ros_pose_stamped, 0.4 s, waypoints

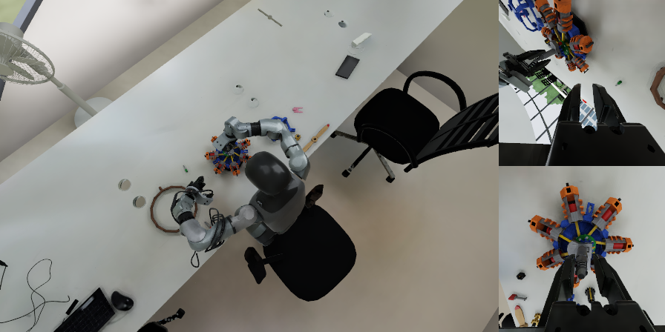R 327 -31 131, 0 25 -97, 100 4 1, 25. L 285 169 151, 42 -63 -65, 11 75 -66, 17. Camera -76 196 1235, 23 -20 -95, -68 -74 -1
right_pose: {position: {x: 0.3268, y: -0.0314, z: 0.1309}, orientation: {x: -0.686, y: -0.716, z: -0.090, w: 0.088}}
right_gripper: {position: 0.0254}
left_pose: {position: {x: 0.2846, y: 0.1690, z: 0.1512}, orientation: {x: -0.027, y: 0.907, z: -0.355, w: 0.223}}
left_gripper: {position: 0.0169}

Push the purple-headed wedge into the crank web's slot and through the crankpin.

right_pose: {position: {x: 0.3226, y: -0.1660, z: 0.1836}, orientation: {x: -0.762, y: -0.580, z: -0.238, w: 0.162}}
right_gripper: {position: 0.0260}
left_pose: {position: {x: 0.2252, y: 0.2554, z: 0.1095}, orientation: {x: -0.164, y: 0.955, z: -0.234, w: 0.080}}
left_gripper: {position: 0.0172}
